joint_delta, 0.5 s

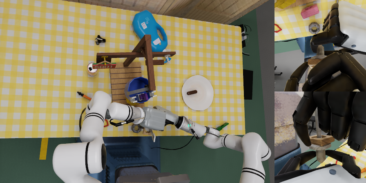R joints 51 -88 -8 -78 -105 67 70, 277 -10 179, -60 79 -13, 78 61 10, 17, tips -7 80 132, -5 121 138, -14 89 85, -32 88 81, -51 93 79. L joints -92 -72 17 -75 125 68 -41, 272 -8 209, -43 -4 -90, -13 -99 10, 46, tips 13 63 135, 15 129 142, 20 86 84, 37 87 77, 56 94 73. Camera 347 258 1032, 10 -25 -96, -1 -97 25

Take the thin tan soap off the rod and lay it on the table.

R500500500500500500500483t500500500i500500500 L492521500483502500493454t500504499i500496499
